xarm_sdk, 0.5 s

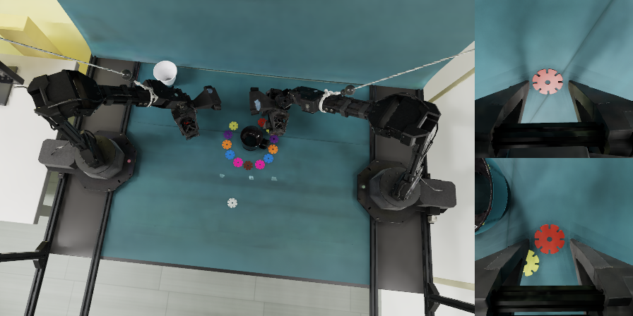R 202 -47 16, -6 36 -93, 99 15 0, 42. L 160 218 12, 0 0 -100, -88 -48 0, 42. Camera -217 17 1048, 26 2 -97, 11 -99 1
right.set_servo_cartesian([201.8, -47.3, 15.7, -179.9, -21.6, 98.8])
right.set_gripper_position(551)
left.set_servo_cartesian([160.0, 218.3, 12.2, -179.8, 0.1, -61.2])
left.set_gripper_position(554)

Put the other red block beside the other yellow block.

right.set_servo_cartesian([193.9, -64.9, 39.8, -180.2, -21.3, 98.5])
right.set_gripper_position(549)
left.set_servo_cartesian([161.8, 218.3, 9.2, -179.9, 0.4, -61.1])
left.set_gripper_position(459)
